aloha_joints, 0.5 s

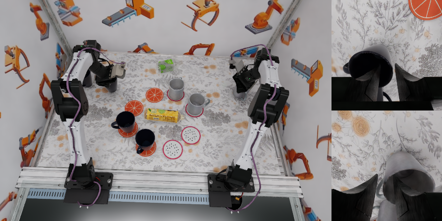R joints -15 134 119 -66 -23 -63, 469 -405 77, 25 33 -91, 76 -65 -3, 30. L joints 2 128 117 -72 25 92, 467 277 93, 9 -42 -90, -99 2 -11, 29. Camera -168 -2 953, 49 -2 -87, 2 -100 3
[0.031, 2.237, 2.041, -1.252, 0.433, 1.611, 0.31, -0.265, 2.332, 2.081, -1.157, -0.409, -1.105, 0.32]

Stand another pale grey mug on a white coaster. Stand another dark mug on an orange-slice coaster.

[0.032, 2.274, 2.028, -1.251, 0.422, 1.613, 0.16, -0.265, 2.358, 2.087, -1.155, -0.403, -1.098, 0.16]
